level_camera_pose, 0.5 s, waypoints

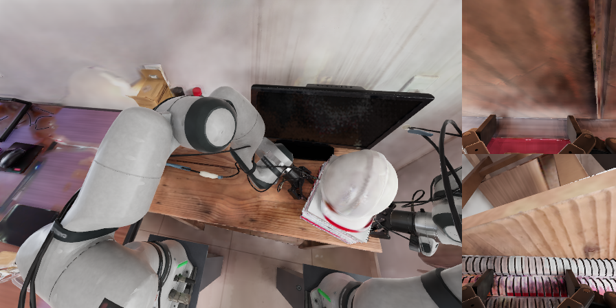R 469 800 144, -53 78 33, -52 0 -85, 89. L 299 822 252, 68 60 -43, 53 0 85, 89. Camera 829, -7 86 50, 100 8 0
R617700286447578533448500415089 L575706313568560457553500585089

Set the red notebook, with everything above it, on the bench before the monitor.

R620703285445576534447500415089 L577700312568559457553501585089
